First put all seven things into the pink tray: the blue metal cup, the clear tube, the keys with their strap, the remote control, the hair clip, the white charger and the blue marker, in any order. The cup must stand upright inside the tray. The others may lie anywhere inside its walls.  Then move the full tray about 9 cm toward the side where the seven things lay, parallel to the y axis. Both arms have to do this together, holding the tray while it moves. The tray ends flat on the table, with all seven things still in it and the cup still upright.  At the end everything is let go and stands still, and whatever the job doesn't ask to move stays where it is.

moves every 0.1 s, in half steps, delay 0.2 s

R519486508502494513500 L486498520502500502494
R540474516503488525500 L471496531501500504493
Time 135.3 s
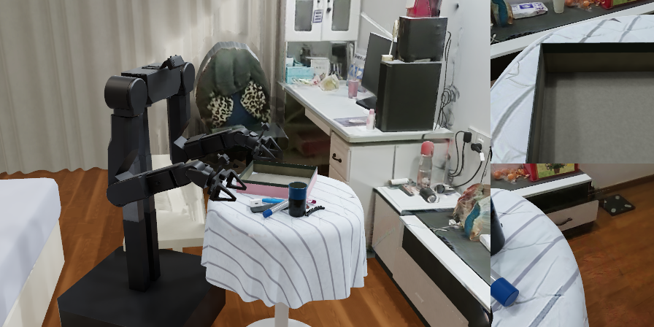C520 R497666637588535468466499406100e385678665 L536669746586539469467498406099e429678796

R564440519499484524500 L460494547502500502487
R568434518497482524500 L462490556502500502492
R563448521499482526500 L462490556504502503488
R561456520500482529500 L463490554504502501493
R564464519502482531500 L461496553504500503488
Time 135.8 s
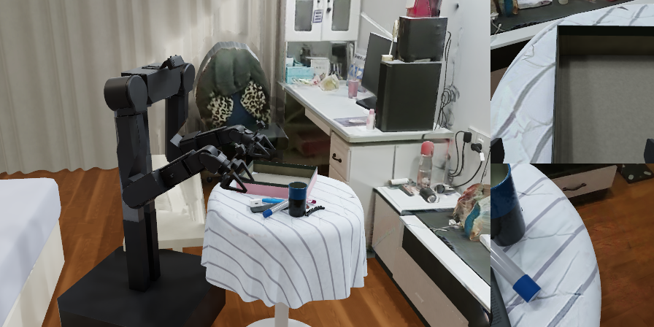C520 R506660642579557479477496403100e403676657 L529669755585542469467497405082e422676803

R566462517500484531500 L461500553504500503492
R568466518502484531500 L461500551502502502487
R569468524504482531500e587330299 L461502553504500503492
R558476497486482538500e584296305 L461504553504500503488
R556478487484486538500 L462506549501502504493
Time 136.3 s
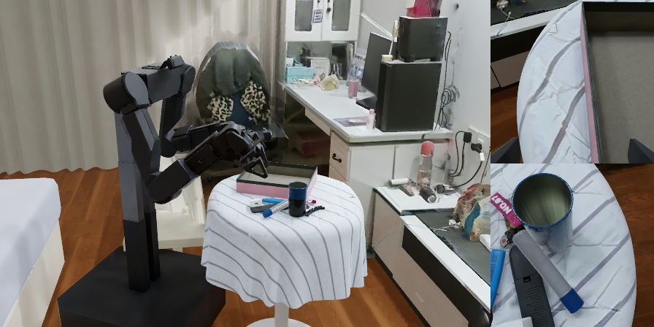C520 R521650652564577498495501400100e428662643 L519670768584546471468498405062e412671813

R541490500491492523500 L477504532
R536496505498494520500e550418484 L480504527504500501492
R533504511501494525500e549416487 L481502525502502500492
R544480494492494519500 L475508532502502502495
R531478488498500510500 L484504521
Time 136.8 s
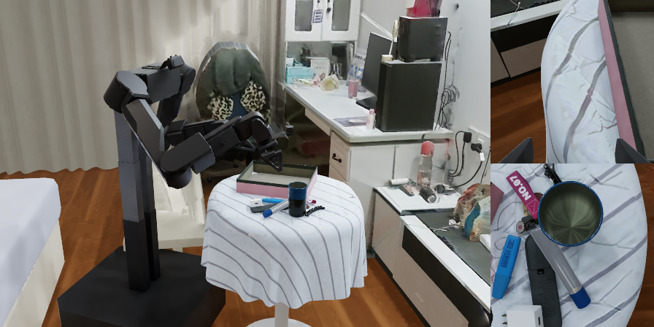C520 R531647656543590503509499400100e444630619 L513672778583548472469499405046e403665821

R520500500500500512500e526450501 L489504512502502502492
R519506518501494515500e531448506 L490502510500502502492
R527486505496496509500 L489504514
R525482505501498506500 L487504514
R518498512500496508500 L490504510
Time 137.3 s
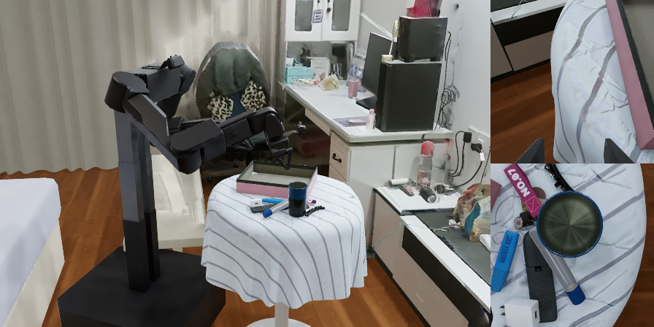C520 R536646655532595503513498401100e452616618 L510673782583549472468500405035e398661824

R518500514500496508500e525448507 L492504511
R520492510501498506500e525436505 L492504511502502502500
R520484494493500505500 L492506511
R510494492 L495504505
R504504503
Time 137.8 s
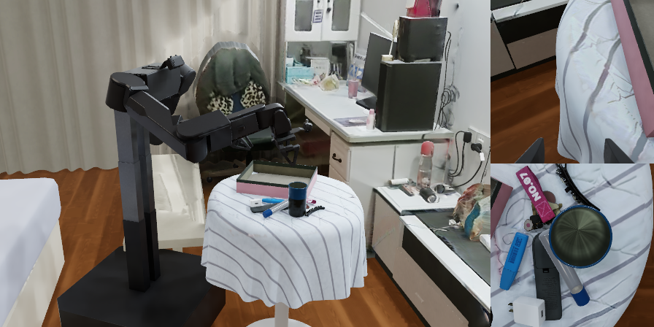C520 R540643657527596505516500401100e458606620 L507674786582550473468500405035e395659826

R502502509
R504500509
R504500509
R503498507
R502496502
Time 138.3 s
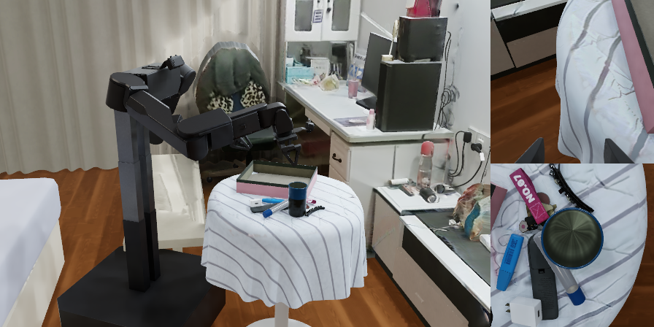C520 R541643656526596504515500401100e458605620 L507674786582550473468500405035e395658826

hold
hold
hold
hold
hold
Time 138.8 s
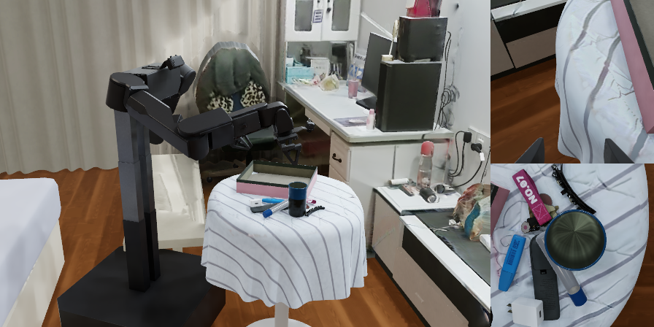C520 R541642657526597504516500401100e458605620 L507674786582550472468500405035e395658827

R502520500503498484500
R504538499507498467500
R489560496507498465500
R480572478507500467500e436560463
R484560478505500464500e437554467
R485556481503500466500
R484564489505500466500
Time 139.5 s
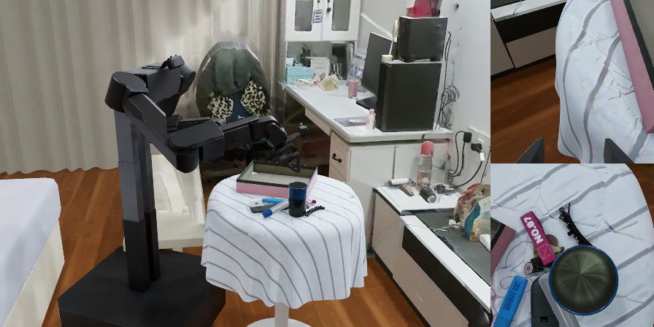C520 R545650659554584511518501402100e451615617 L507674786582550472468500405035e395658827

R484566487507500467500
R489564482505500476500
R494572478502502490500
R508572481
R518582483497506504500
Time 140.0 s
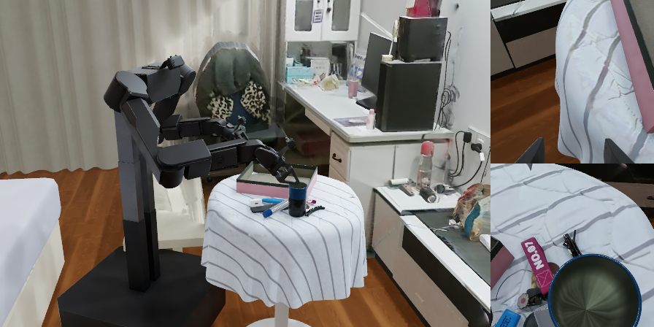C520 R545662660575564518522501402100e442627615 L507674786582550472468500405035e395658827

R516570499
R511558508e509530526
R500538500498500502460e497522514
R493524493502504502460
R493512493500502502460
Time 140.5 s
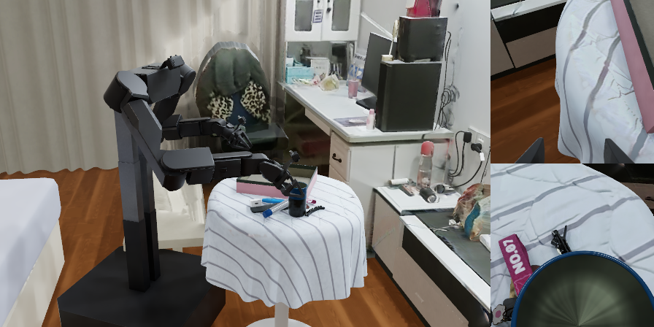C520 R549673659575564516521500402093e444631619 L507674786582550472468500405035e395658827

R493510495500500500460
R495508495500502500460
R493510493500502502460
R495478495
R497448495
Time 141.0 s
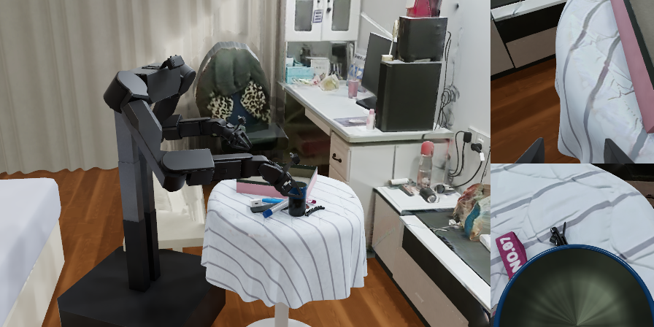C520 R549675659575564516520501402066e444632619 L507674786582550472468500405035e395658827

R502408498
R510372492500500492490
R517388485500500488490
R513436486500500490490
R500486490
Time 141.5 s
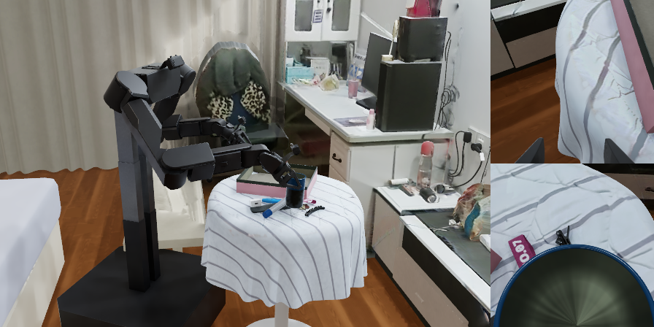C520 R549663659573566515519501402066e444629618 L507674786582550472468500405035e395658827

R498492489
R498492491
R498492491
R498494491
R499496494
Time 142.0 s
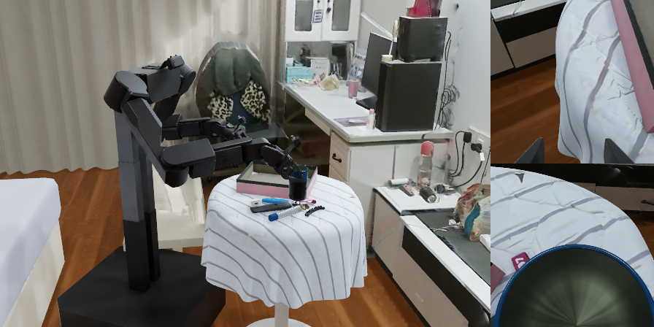C520 R550659659575565515519500402066e445627617 L507674786582550472468500405035e395658827

hold
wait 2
R504488523500496500490
R509480549500492500490
R515478576500488498490
R523478598501486496490
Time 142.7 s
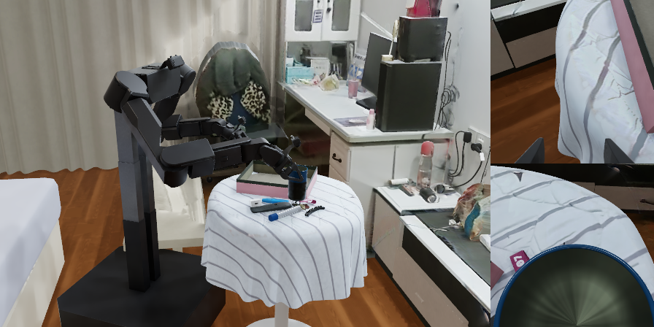C520 R549659658574565515519500402066e445627617 L507674786582550472468500405035e395658827

R523486611500484498490
R520490604498484498490
R520490592496486497490
R521490590498488498490
R522492592498488498490
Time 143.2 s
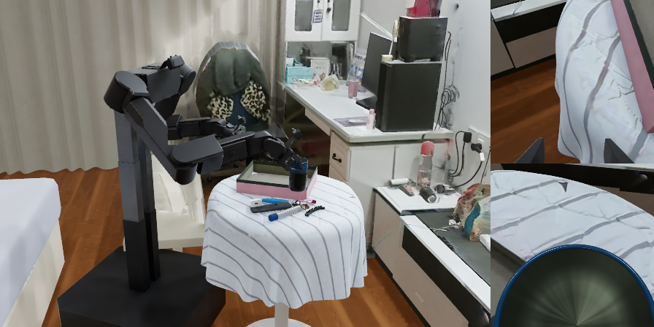C520 R552657677572565523529502404066e452627624 L507674786582550472468500405035e395658827

R523494590498488498490
R523494588496488497490e540508557
R521494588496488497490e539508559
R520494594502488500490
R518496591500488500490
